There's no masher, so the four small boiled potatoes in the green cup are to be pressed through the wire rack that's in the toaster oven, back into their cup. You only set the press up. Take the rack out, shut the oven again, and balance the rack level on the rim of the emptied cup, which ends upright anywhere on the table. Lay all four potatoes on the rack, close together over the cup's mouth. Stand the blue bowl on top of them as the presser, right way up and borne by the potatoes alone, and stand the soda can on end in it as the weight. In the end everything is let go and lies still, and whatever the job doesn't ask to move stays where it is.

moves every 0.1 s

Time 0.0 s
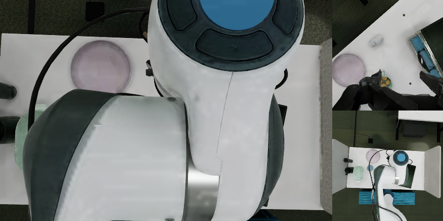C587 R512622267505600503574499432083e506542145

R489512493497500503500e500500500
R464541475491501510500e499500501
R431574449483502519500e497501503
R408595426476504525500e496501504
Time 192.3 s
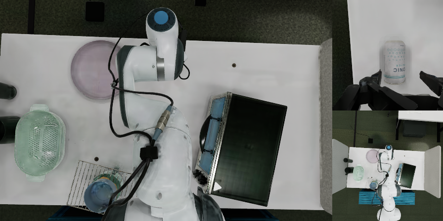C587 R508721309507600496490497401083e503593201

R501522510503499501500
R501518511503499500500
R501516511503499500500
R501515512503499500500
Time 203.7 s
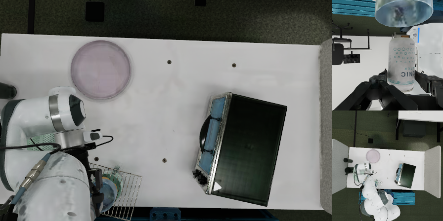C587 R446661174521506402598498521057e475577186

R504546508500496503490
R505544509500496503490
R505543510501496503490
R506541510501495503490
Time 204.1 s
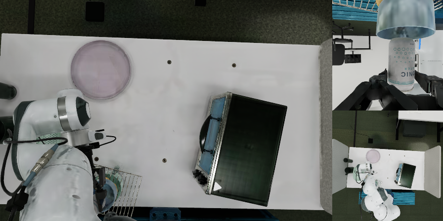C587 R446670173520505402598498520057e473583189

R507537510501495503490
R507532510502495503490
R508529510502495503490
R508527509502495503490
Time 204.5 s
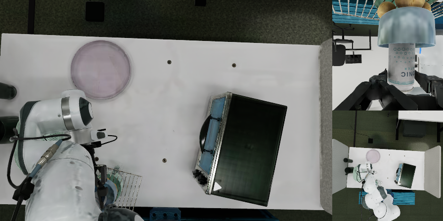C587 R446675174519505402598498519057e472586190

R509527509502494503490
R509527509501494502490
R509528508501494502490
R509527508501495502490
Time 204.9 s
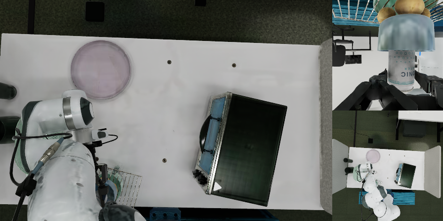C587 R446677174519505402598498519057e472588191

R509525508501495503490
R509521508502494503490
R509519508502494503490
R509518508502494503490
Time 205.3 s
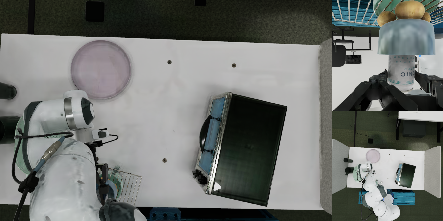C587 R446679174520505402598498520057e472589191

R509517508502495503490
R506515506501496502490
R503511503500497501490
R502507501
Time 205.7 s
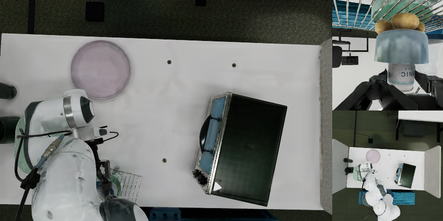C587 R448683176523506403597500523057e471592192

R501503500
hold
hold
hold
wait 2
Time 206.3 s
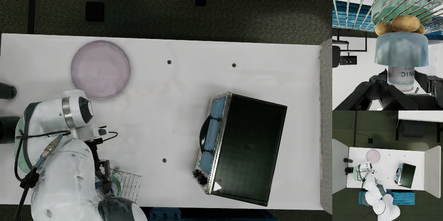C587 R448683176524506403597500524057e470593192

R500499501501500500525
R500499501501500500525
R500499501501500500525
R501499500500500500519
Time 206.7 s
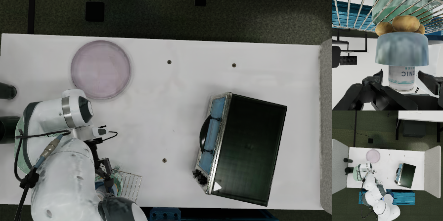C587 R447683176524506403597500524076e470593192

R501499499500500500506
R501499499
R501499499
R501499498
R501499498
R501499498
R501499498
R501499498
R497495513
R494491527
R490488540
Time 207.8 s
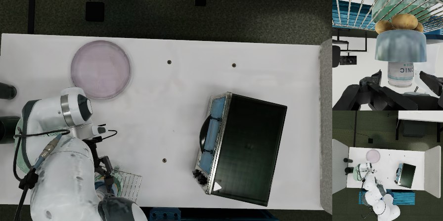C587 R447681179524507403597501525082e471593192

R488475545
R487465545
R488453538
R489444532499502498500
